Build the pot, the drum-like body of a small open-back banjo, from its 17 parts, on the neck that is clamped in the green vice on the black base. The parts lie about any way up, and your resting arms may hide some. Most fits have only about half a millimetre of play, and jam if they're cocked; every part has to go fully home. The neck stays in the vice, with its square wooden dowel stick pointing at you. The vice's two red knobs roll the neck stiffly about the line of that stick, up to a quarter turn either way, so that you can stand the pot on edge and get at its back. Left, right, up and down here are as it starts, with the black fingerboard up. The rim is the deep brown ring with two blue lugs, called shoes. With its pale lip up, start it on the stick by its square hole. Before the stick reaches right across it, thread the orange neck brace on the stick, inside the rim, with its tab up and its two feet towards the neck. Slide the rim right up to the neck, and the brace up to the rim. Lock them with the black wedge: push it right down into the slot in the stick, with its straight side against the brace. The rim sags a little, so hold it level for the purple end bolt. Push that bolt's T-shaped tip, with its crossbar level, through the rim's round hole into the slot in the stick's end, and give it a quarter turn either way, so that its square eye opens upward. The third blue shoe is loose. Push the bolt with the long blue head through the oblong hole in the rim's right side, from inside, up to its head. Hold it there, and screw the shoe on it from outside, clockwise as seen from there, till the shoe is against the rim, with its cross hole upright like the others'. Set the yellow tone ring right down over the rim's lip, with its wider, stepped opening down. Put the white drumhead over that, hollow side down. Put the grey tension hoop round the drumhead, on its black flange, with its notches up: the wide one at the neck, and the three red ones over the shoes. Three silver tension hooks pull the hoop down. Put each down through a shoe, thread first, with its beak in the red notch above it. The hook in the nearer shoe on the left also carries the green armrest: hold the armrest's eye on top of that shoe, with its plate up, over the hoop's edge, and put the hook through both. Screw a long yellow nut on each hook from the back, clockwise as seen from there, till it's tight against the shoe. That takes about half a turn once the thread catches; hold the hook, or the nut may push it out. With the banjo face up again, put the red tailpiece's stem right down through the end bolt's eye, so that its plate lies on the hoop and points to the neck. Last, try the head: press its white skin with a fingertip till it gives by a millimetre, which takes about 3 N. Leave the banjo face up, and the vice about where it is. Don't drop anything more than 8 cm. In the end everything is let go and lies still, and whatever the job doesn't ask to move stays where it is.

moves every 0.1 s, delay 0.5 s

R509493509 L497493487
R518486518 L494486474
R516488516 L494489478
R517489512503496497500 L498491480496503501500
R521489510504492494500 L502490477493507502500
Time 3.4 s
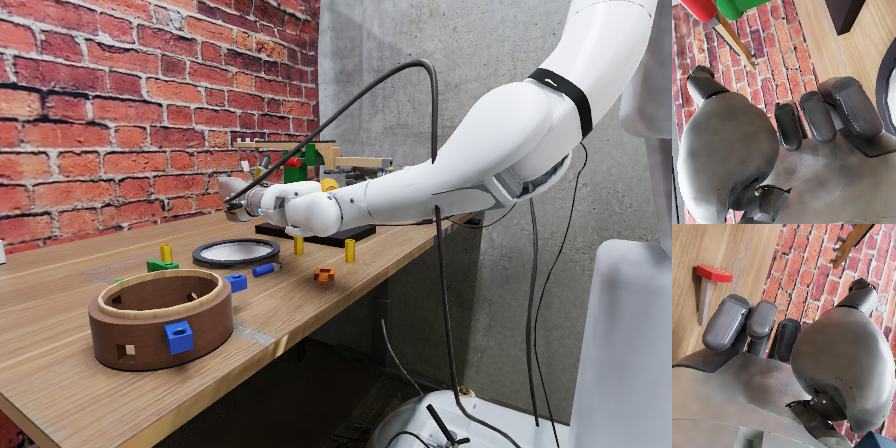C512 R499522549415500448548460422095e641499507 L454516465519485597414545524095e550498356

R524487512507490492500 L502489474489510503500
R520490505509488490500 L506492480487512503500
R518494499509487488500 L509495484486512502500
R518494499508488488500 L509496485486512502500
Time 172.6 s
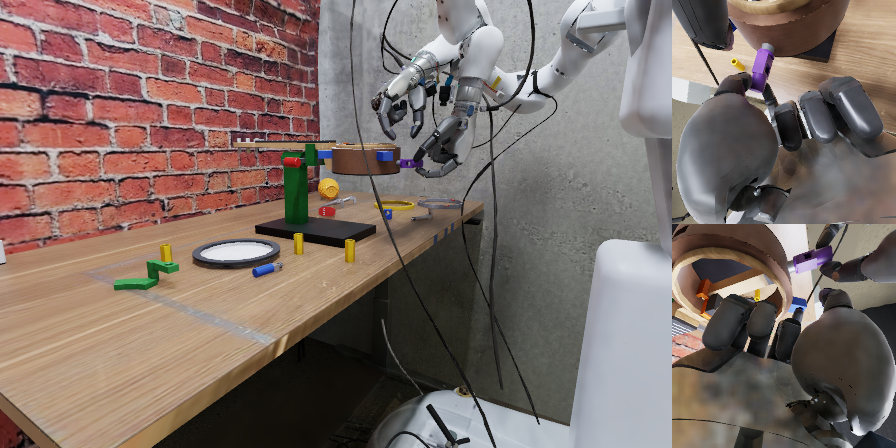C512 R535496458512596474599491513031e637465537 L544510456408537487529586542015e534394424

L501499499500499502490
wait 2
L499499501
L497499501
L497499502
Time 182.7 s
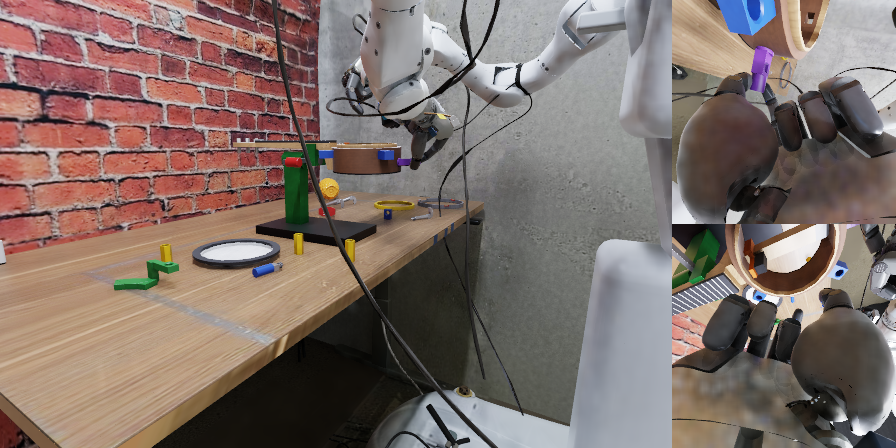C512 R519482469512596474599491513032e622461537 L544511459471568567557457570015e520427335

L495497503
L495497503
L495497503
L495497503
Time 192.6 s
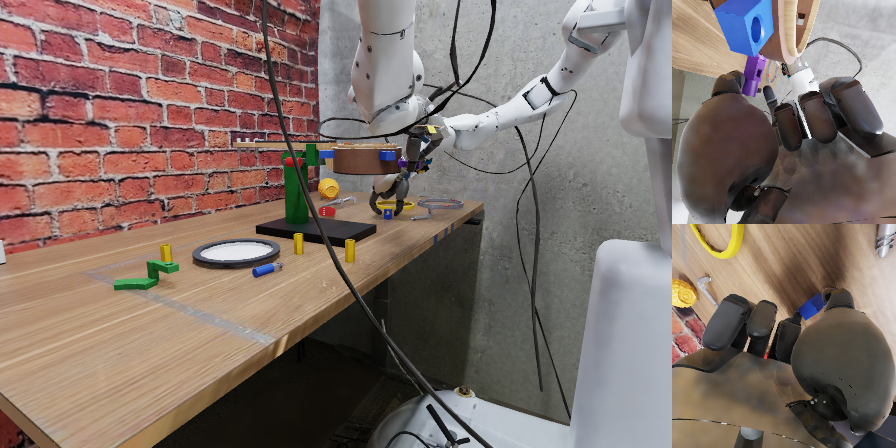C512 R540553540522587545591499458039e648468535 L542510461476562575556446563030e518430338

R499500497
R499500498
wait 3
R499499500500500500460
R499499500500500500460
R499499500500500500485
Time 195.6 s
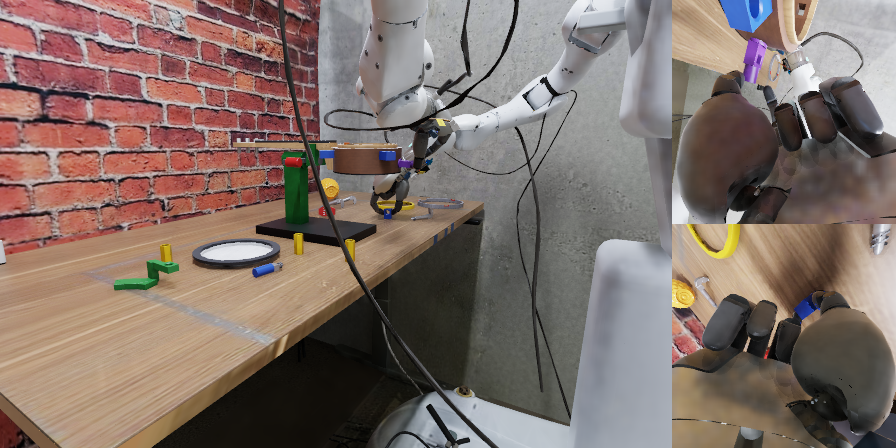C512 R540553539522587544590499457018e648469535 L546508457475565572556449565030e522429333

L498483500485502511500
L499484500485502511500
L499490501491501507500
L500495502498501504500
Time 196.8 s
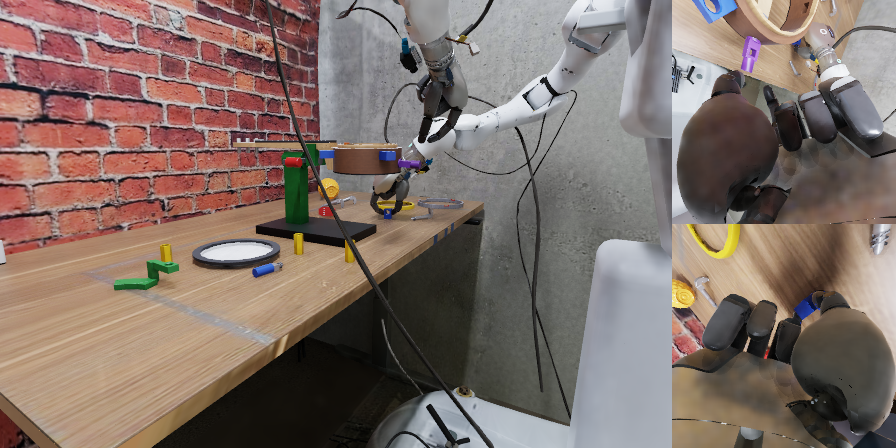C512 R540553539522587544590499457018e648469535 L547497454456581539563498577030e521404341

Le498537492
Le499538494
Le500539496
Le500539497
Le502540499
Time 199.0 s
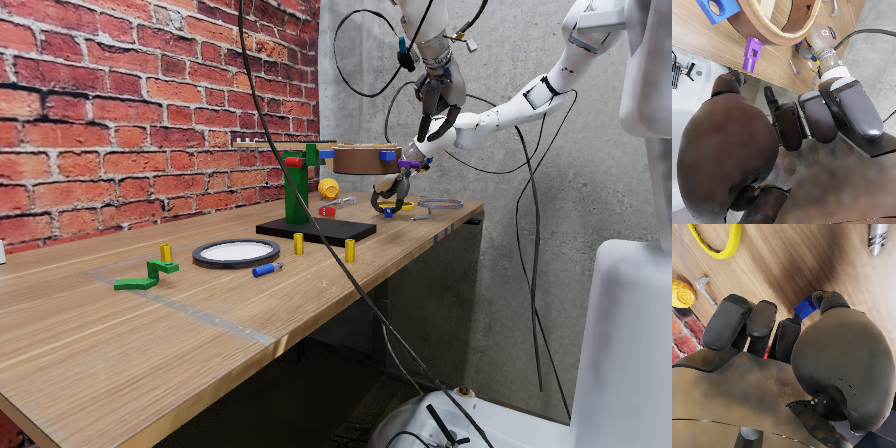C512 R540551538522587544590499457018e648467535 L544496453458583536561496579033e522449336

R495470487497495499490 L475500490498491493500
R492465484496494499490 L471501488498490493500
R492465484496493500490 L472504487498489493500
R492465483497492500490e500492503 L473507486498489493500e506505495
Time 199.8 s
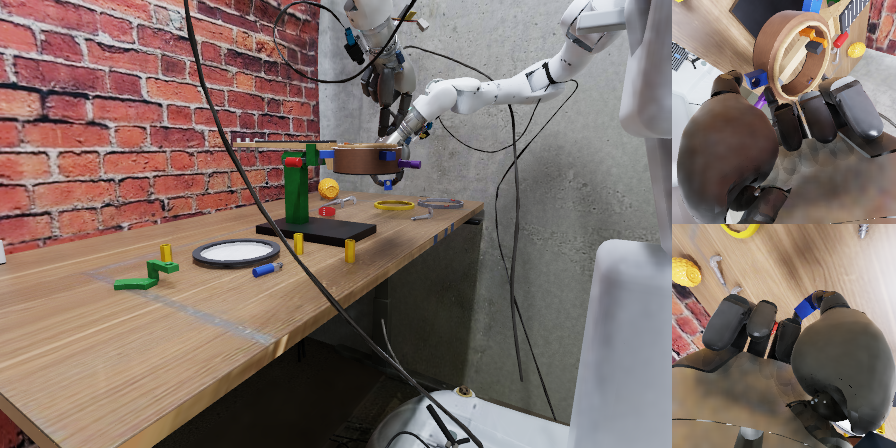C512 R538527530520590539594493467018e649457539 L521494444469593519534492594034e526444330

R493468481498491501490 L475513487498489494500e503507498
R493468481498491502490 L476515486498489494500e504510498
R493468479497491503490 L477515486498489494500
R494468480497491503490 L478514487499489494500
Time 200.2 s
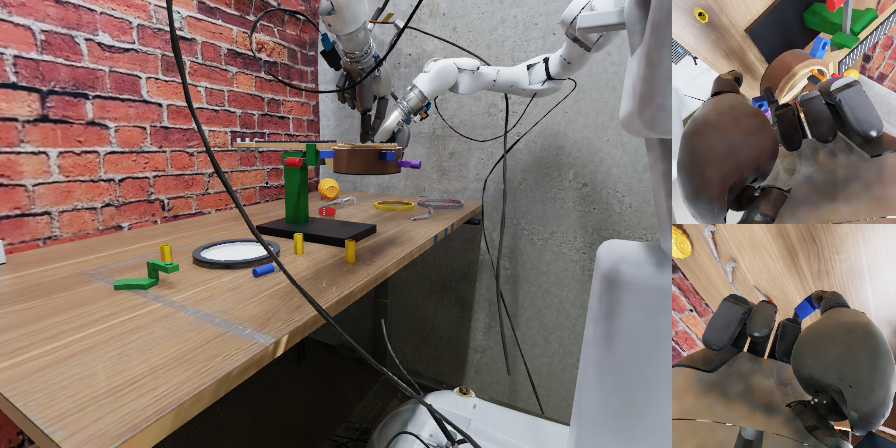C512 R536516522516592536597492477018e648453541 L512498439474596513521492597034e528445328

R494468480497491503490e495500501 L477514487499488494500
R494468480497491504490e494502500 L478515486499488494500e505513499
R494470480496491504490 L479516486499489494500e505518500
R495470480496491504490 L480515488500489494500
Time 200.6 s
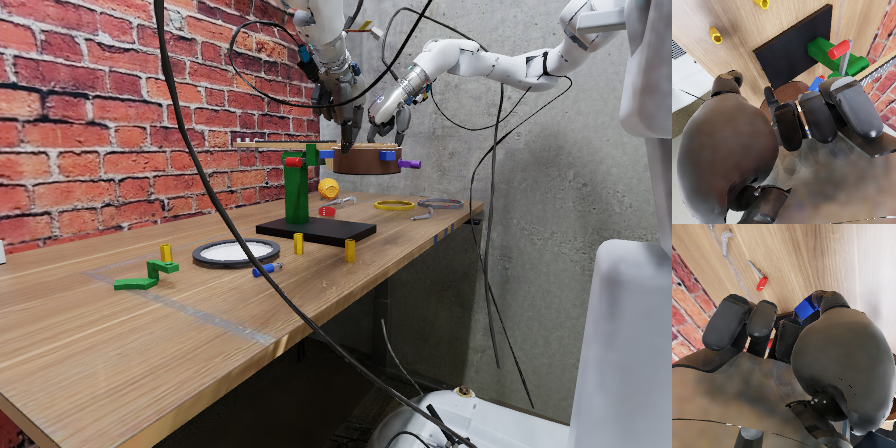C512 R533503513510594533599492491018e647450542 L502503433481598506504494600034e530447327

R494469481497492504490 L480514488500488495500
R494468481497492505490 L480514488500488495500
R495469480496492505490 L481514487500489494500e506518500
R495469481496492505490 L481514487501489494500e506522502
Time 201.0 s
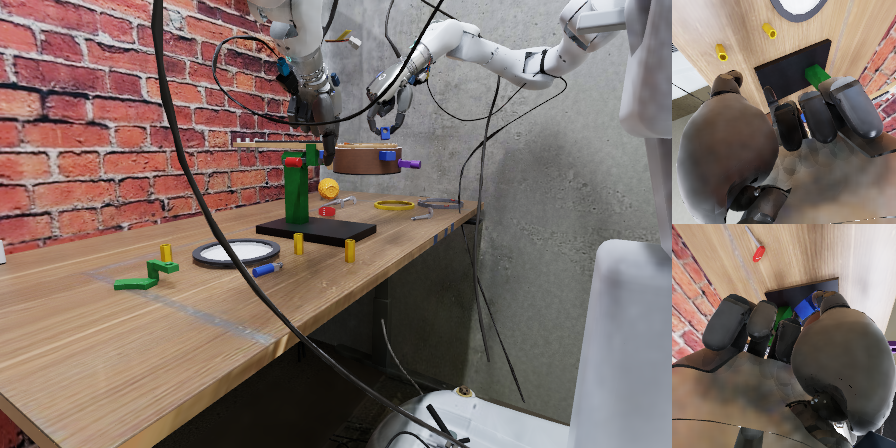C512 R532492505503596529600496504018e645448542 L494508429488599503490496599034e531449326

R496469481496492505490 L483513489502488494500
R496468480495492505490 L482513488502488495500
R495468480495492505490e488503500 L483514488501489495500
R496481489497495504490e492504499 L480517486502487493500e507518501
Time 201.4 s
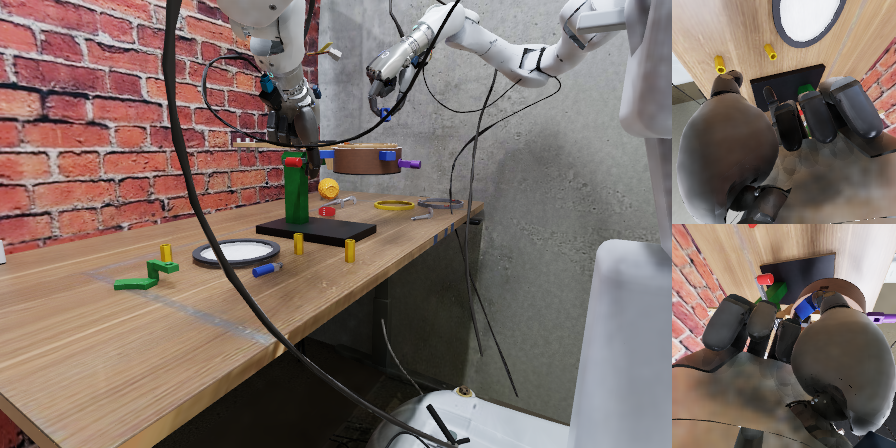C512 R530480496494597524599502516018e643447543 L487513424495600502474497596034e533452325

R498493498 L477519485503484492500e508521502
L477522484504483492500
L477521484504483493500
L481523486504484493500
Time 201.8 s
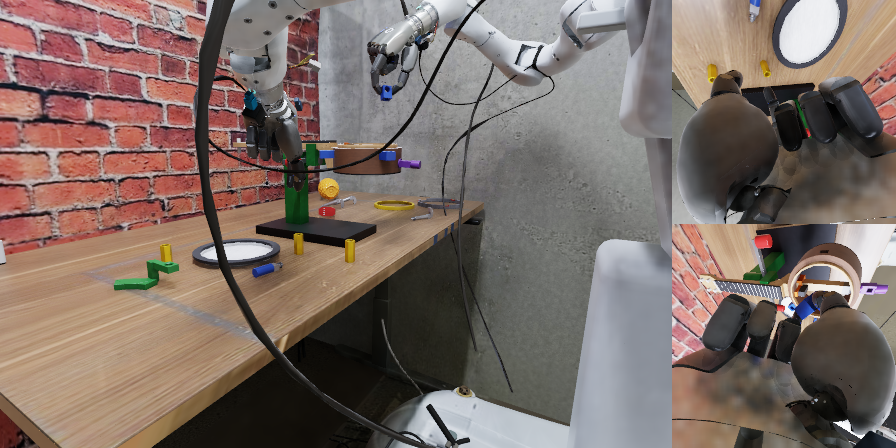C512 R529468488486598516596510527018e640446543 L480519420502600504459497591034e535458325

L485523488504487494500
L489520492503490495500
L494517496502493497500
L499516499501496498500
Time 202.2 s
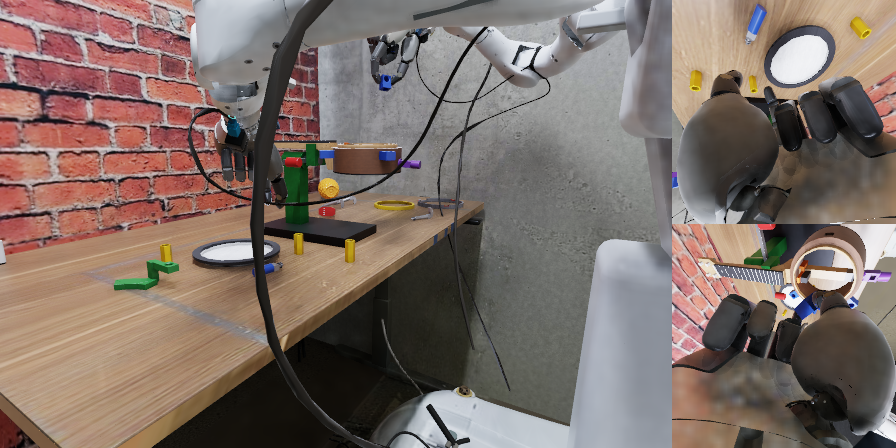C512 R529465486482597514594513530018e638446543 L471526414511599510440499580034e538464326

L501515500
L500512500
L499508501501499500500
L499506502
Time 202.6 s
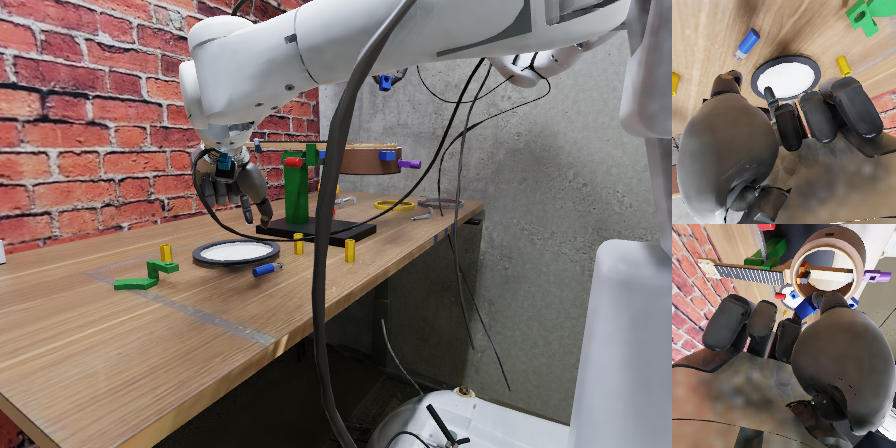C512 R529465486482597514595513530018e638446543 L466534411516597517428500569034e540468326

L499508501
L500509501500499499500
L499505502
L499502501
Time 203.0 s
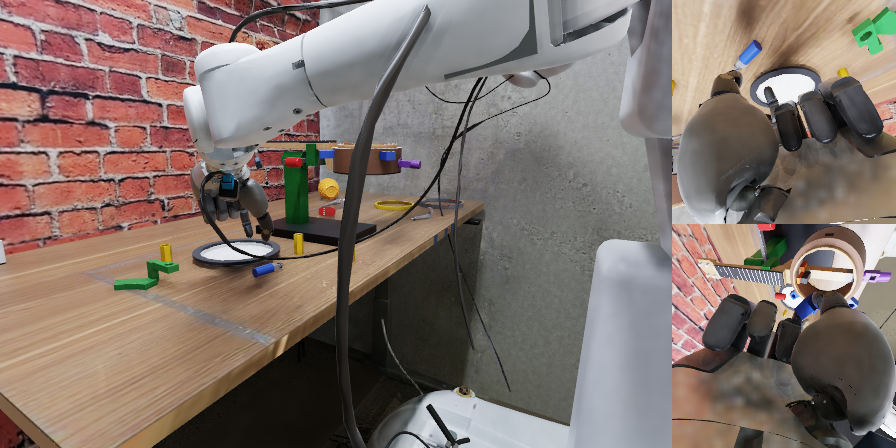C512 R529465486482598514595513530018e638446543 L466539410517597518426501567034e541471327

hold
hold
hold
hold
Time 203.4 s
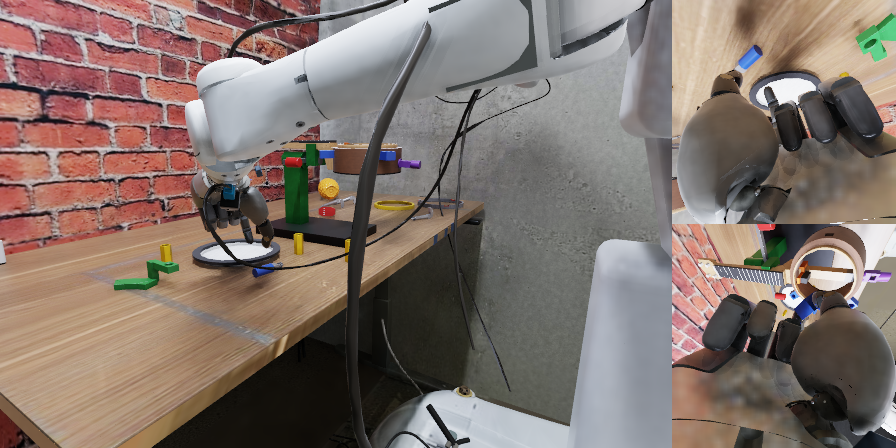C512 R529465486482598514595513530018e638446543 L466542411518597519425501566034e541472328

L501510503
L503519505
L505519505
L503515504
L501512503500499501500
L502511503
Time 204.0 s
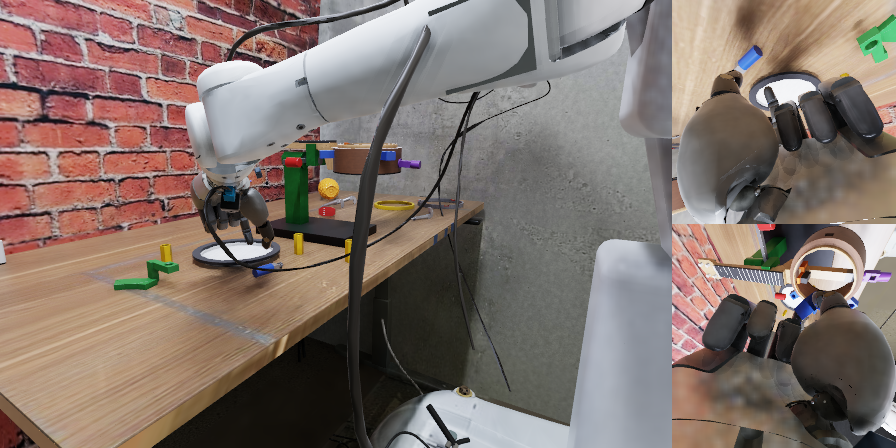C512 R529465486482598514595513530018e638446543 L466543411518597519425500566034e541473328

L503510502
L503509502
L502508501
L501507502
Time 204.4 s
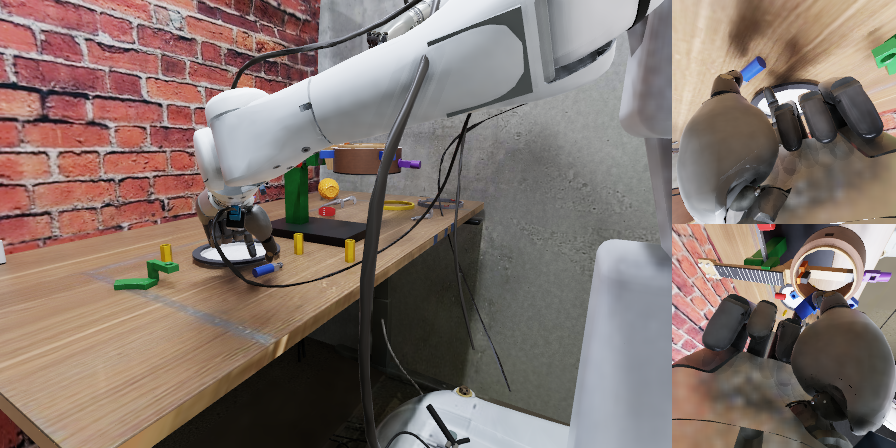C512 R529465486482598514595513530018e638446543 L467550412517597519425500566034e541475330

L501507502
L502505502
L501502502
hold
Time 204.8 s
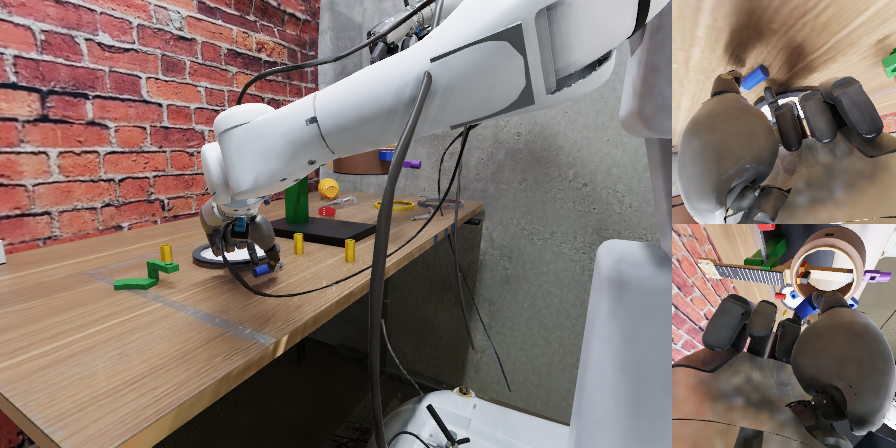C512 R529465486482598514595513530018e638446543 L467553413517597519424500565034e542477331

hold
hold
L500500500501500500464
L500500500501500500464
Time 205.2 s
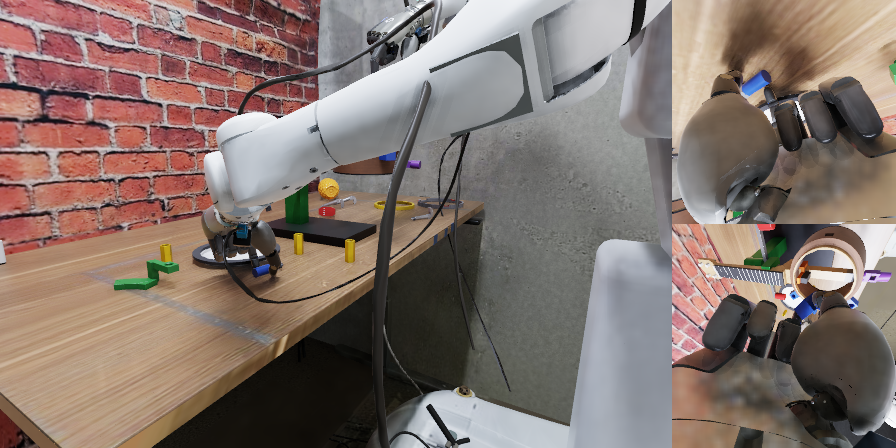C512 R529465486482598514595513530018e638446543 L468556414517597519424500565034e541478332

L500500500500500500489
L501500500500500500490
L501500500500500500490
hold
L500502500
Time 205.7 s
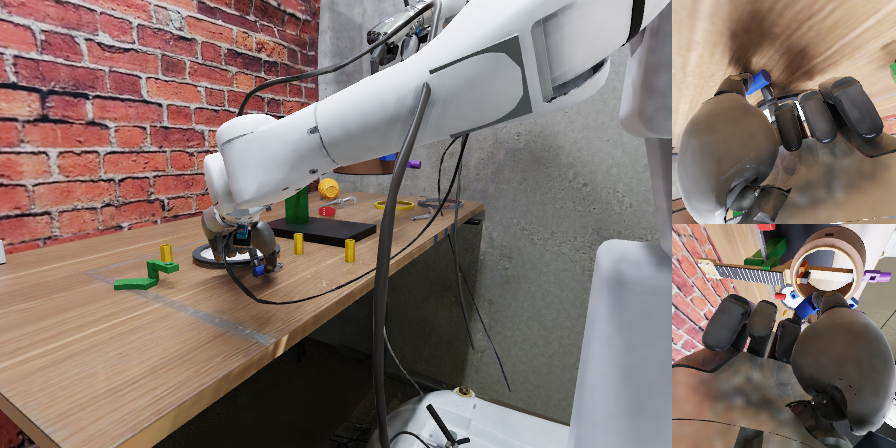C512 R529465486482598514595513530018e638446543 L468556414517597520424500565014e541478332

L500502499
L500502499
L501502499
L501502500
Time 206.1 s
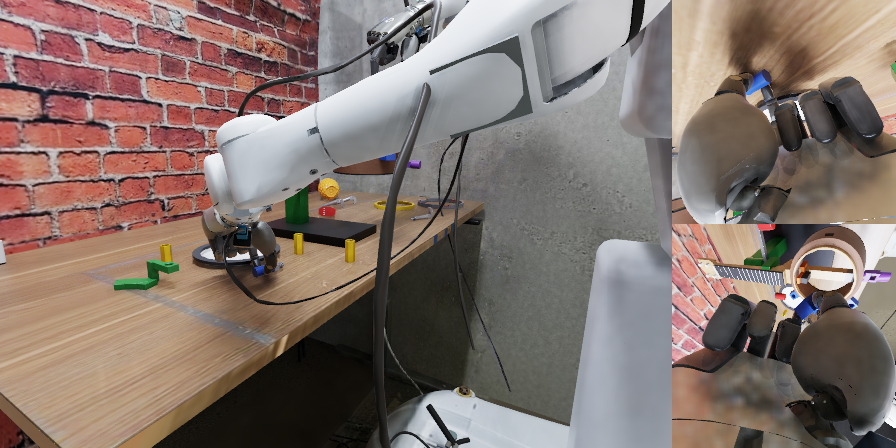C512 R529465486482598514595513530018e638446543 L468556414517597520424499565013e541478332

L501502500
L501502499
L501502499
L501502499
L501502499
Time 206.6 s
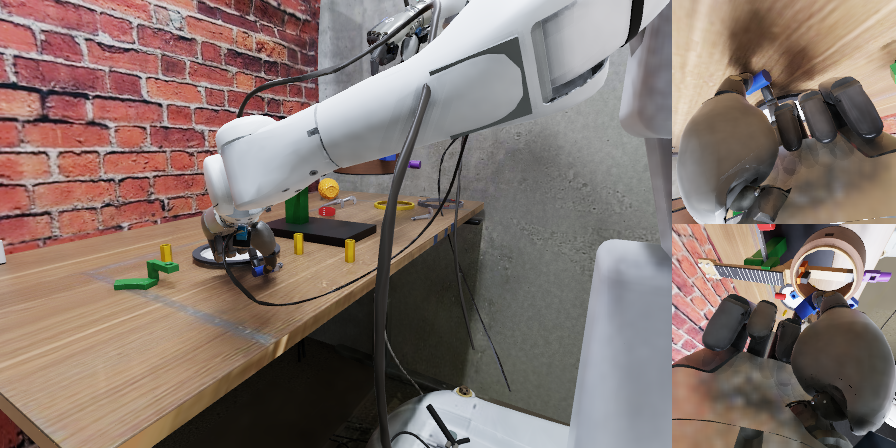C512 R529465486482598514595513530018e638446543 L467556414516596521424499565013e542477331

L501502499
L501502499
L501502499
L501502499
L501502499
L501482500
L501462500
L501447510496503503490
L503443520492505505490
L511445533489506507490
L513449539488506508490
L518450543490503508490
L518449544492499508490
L521451543495496507490
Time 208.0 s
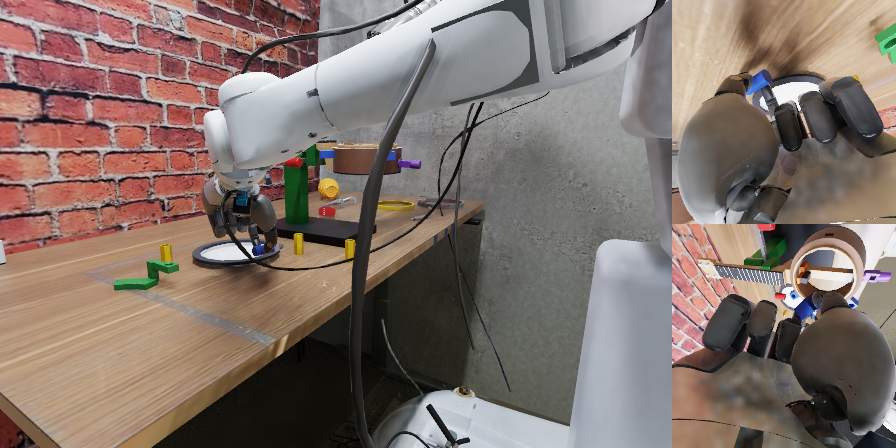C512 R529465486482598514595513530018e638446543 L469543415517598514425503566013e542473328

L523451543499494506490
L526452542503492504490
L527453541506490503490
L530455540509489501490
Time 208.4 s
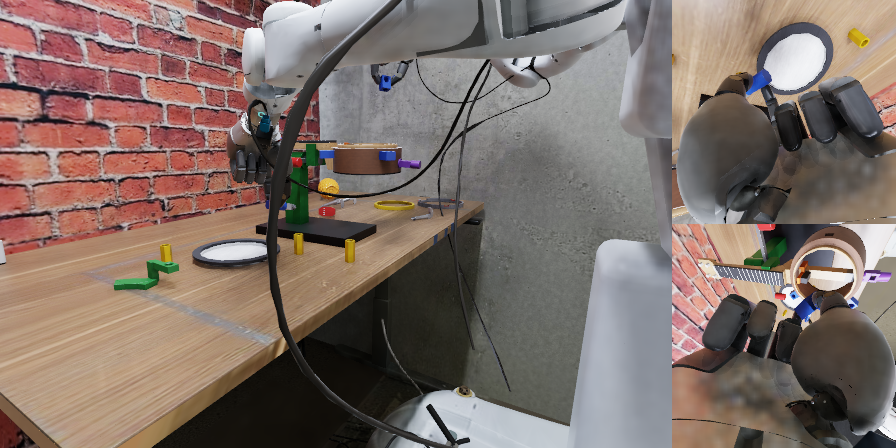C512 R529465486482598514595513530018e638446543 L473526428508600496427509568013e539469327

L533457540511490500490
L533468535510494499490
L532477530509497498490
L529482525508497498490e492503517
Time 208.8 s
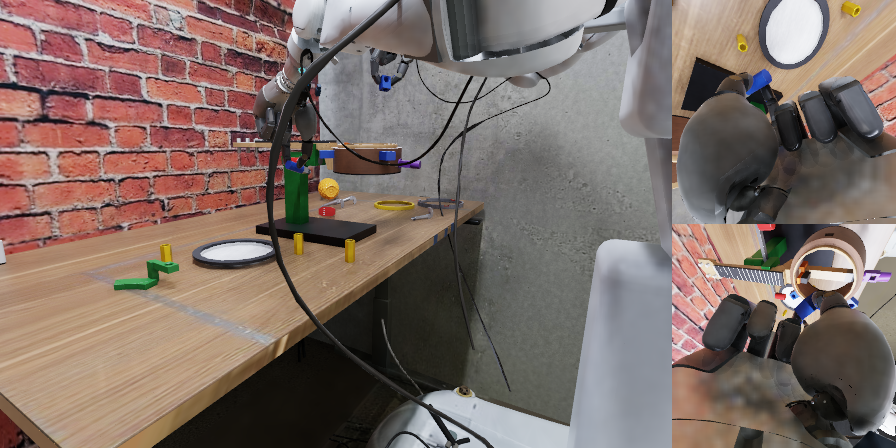C512 R529465486482598514595513530018e638446543 L481509443502600494418505558013e536472333

L520487517505499499490e491496509
L522491516504501499490
L525493518505500498490
L533493523506500498490
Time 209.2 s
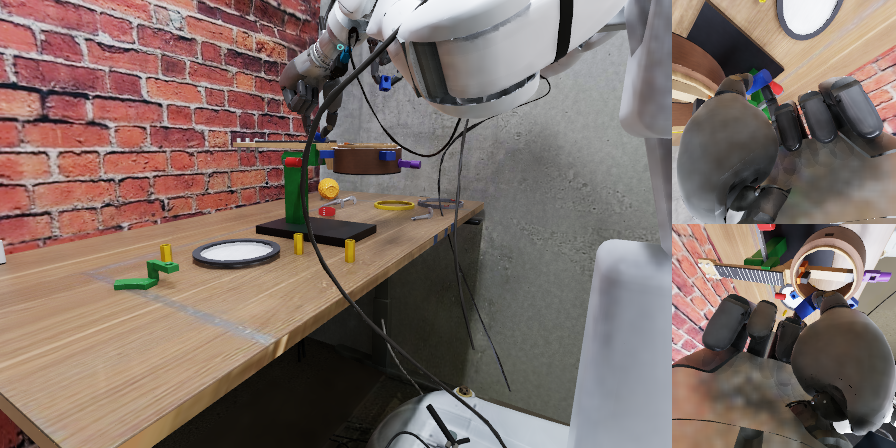C512 R529465486482598514595513530018e638446543 L494495458503600508411499546013e533479343

L523495516504501499490e494499512
L525498516504502498490e493497510
L526500517504501498490
L534502520504503497490
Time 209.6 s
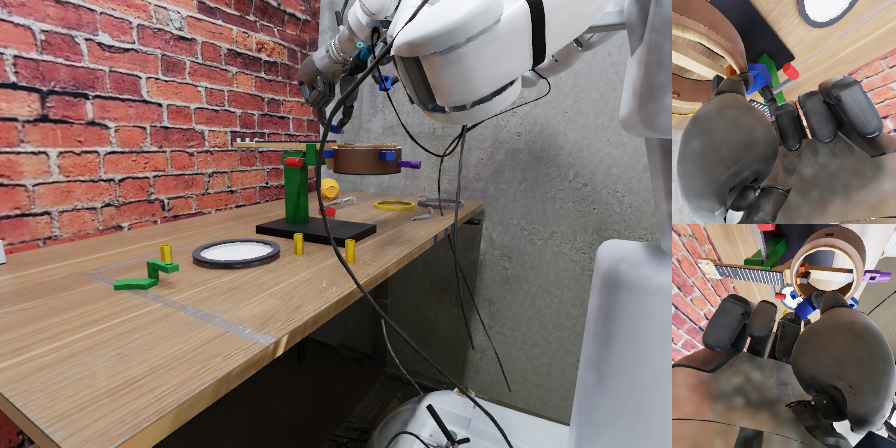C512 R529465486482598514595513530018e638446543 L501491464505599514410498543013e531480348

L524502514502502498490
L515509508501501499490
L510515506e502502497
L510519504501501498490e504502494
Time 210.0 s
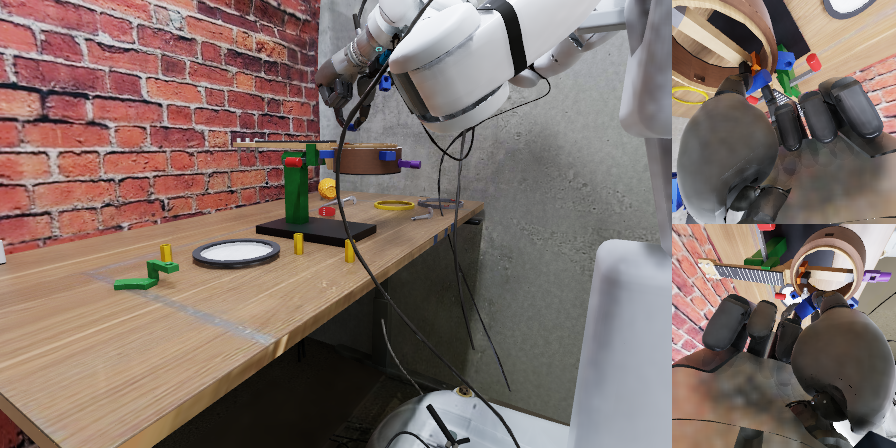C512 R529465486482598514595513530018e638446543 L510490471507598520410498543013e530482354

L507514502
L502511500
L501511499
L500511499
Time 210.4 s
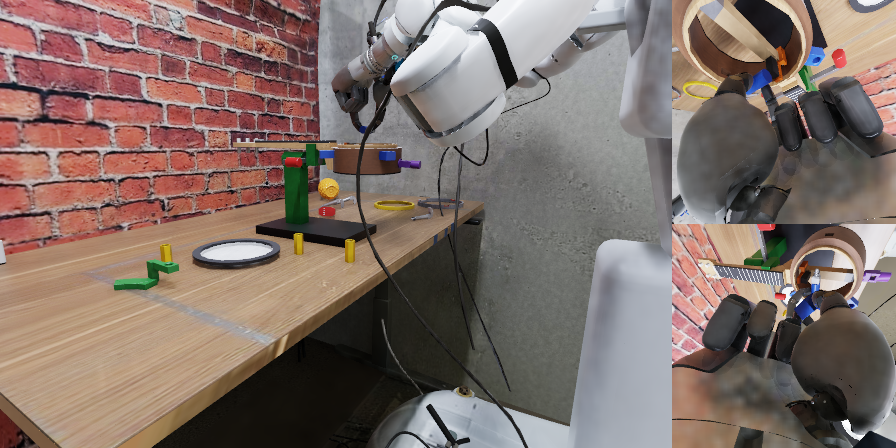C512 R529465486482598514595513530018e638446543 L519493476509597523411498545013e531485359

L500509499
L500508499
L500508499
L500508499
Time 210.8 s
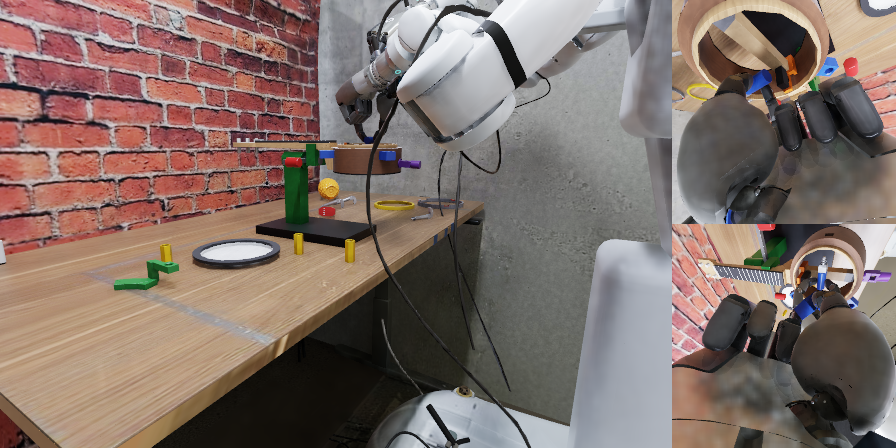C512 R529465486482598514595513530018e638446543 L521498477511596524411498545013e533486357

L500506499
L500502499
hold
hold
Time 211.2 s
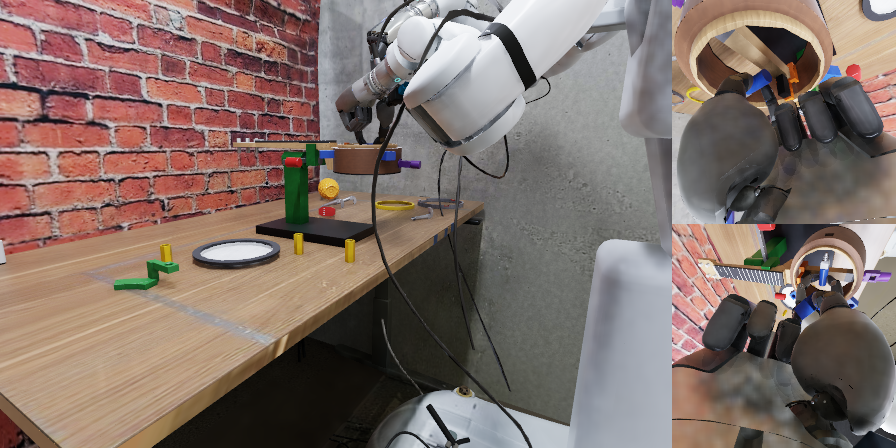C512 R529465486482598514595513530018e638446543 L521502477511596524411499545013e534487356

hold
L500502501501500502490
L499505502502501504490
L500506502502501503490
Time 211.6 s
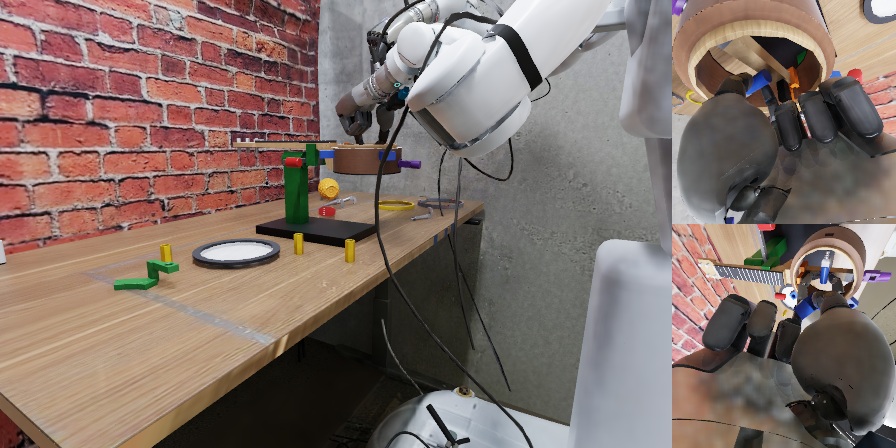C512 R529465486482598514595513530018e638446543 L521504477511596524411499545013e535488355

L500505500
hold
hold
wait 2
L500501499
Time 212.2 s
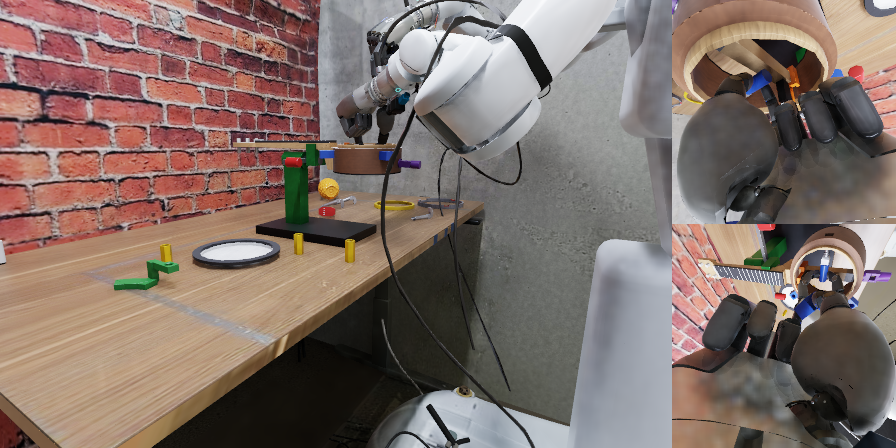C512 R529465486482598514595513530018e638446543 L520505478507596526411494546013e537489353

hold
hold
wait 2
L501499503
L502498505501500500490
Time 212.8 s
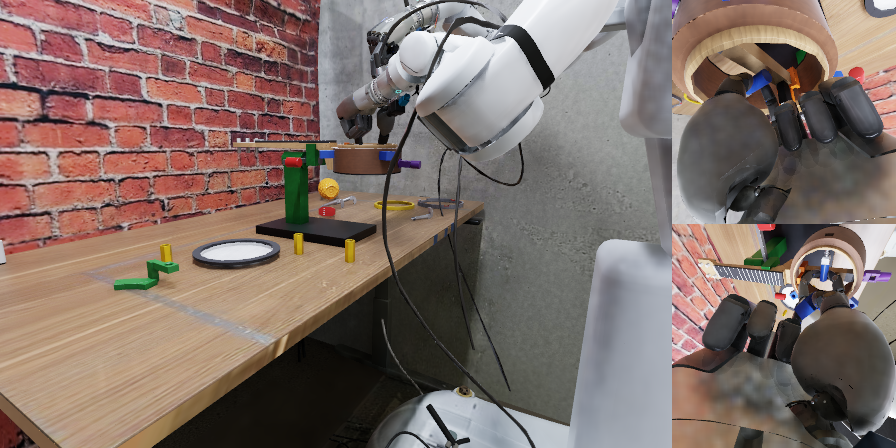C512 R529465486482598514595513530018e638446543 L520505478507596526411494546013e537489353

L502498505
L500498502
hold
hold
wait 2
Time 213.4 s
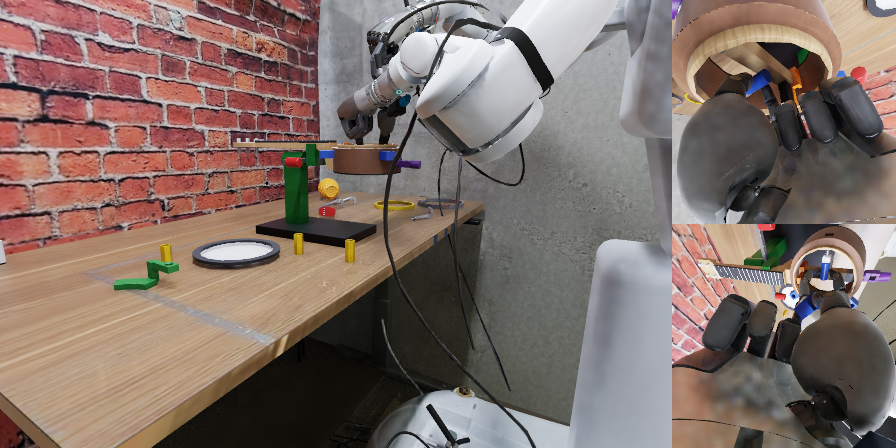C512 R529465486482598514595513530018e638446543 L521505478508596526411494546013e537489353

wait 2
L501500503
L502500505
L503501505
L503501504
L503501505
L503501505
L504501505
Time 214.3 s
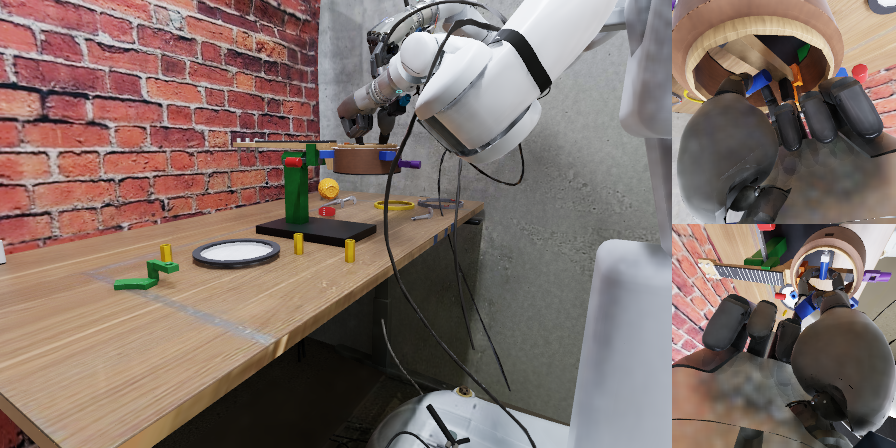C512 R529465486482598514595513530018e638446543 L521505479507596527411494546013e537489354

L504501505
L503501505
L503501505
L503500505
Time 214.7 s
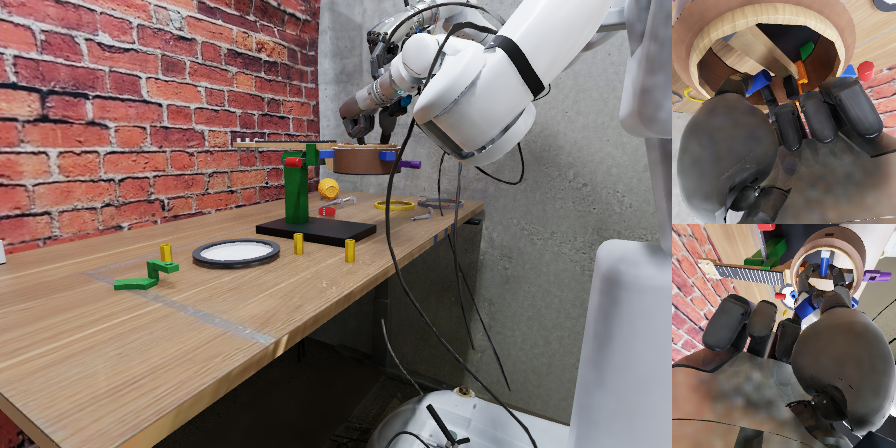C512 R529465486482598514595513530018e638446543 L522505481507596527411494546013e537490357

L503500505500499501490
L503500505
L504501505
L502500503
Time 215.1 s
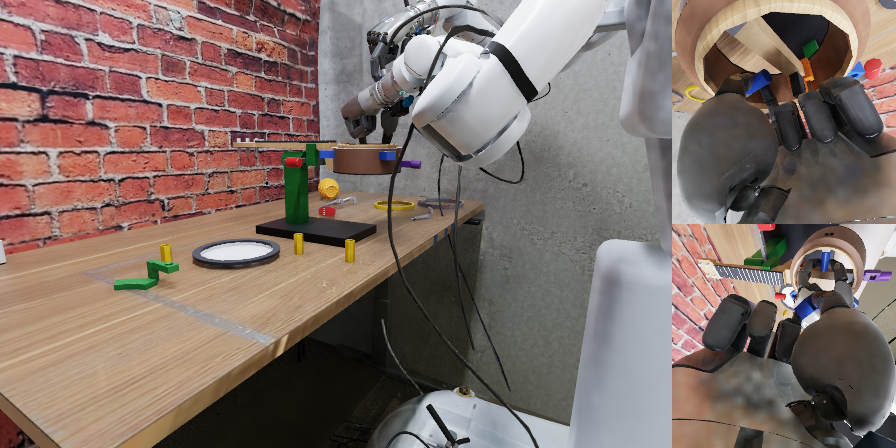C512 R529465486482598514595513530018e638446543 L523505483507596527411494546013e537491360

hold
hold
hold
R499510507494497502490
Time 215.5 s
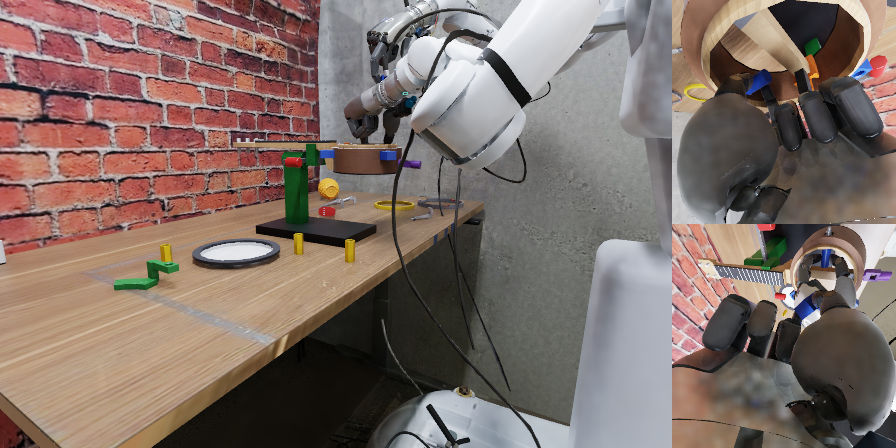C512 R529465486482598514595513530018e638446543 L524505485506596527411493545013e537492362

R499520515487494503490
R500527522483497503490
R501526521482499504490
R502524517482500504490
R502524516482501504490e514523491
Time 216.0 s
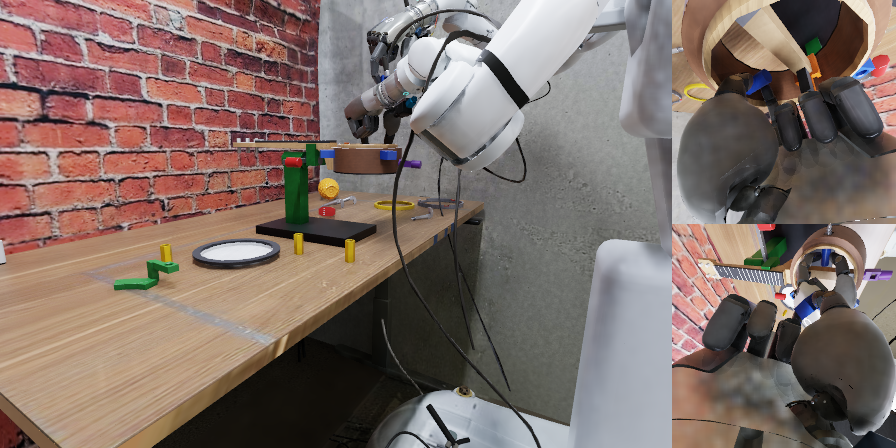C512 R528465486481597512594514531018e640447543 L524505485506596527411493545013e537492363

R502523515482502505490e512526490
R502522512481503505490
R503521511481505505490
R502520510482505505490
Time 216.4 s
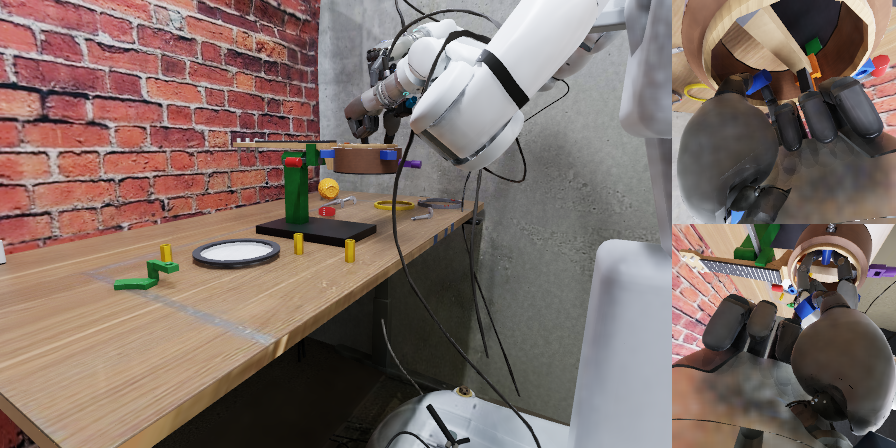C512 R528472492474596489590528532018e648451541 L524505485506596527411493545013e537492363

R503521508483506504490
R503520508482506504490
R504519507482507504490e508528485
R503520507483507504490e508529483
